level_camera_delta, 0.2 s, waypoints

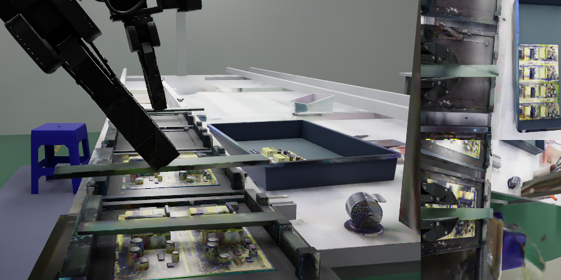R -45 92 385, 59 80 14, 23 0 -97, 24. L -103 113 879, 21 98 5, 24 0 -97, 24. Camera 254, 0 21 98, 100 0 0

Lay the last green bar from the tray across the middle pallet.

R500500500500500500476 L500501500500500500476
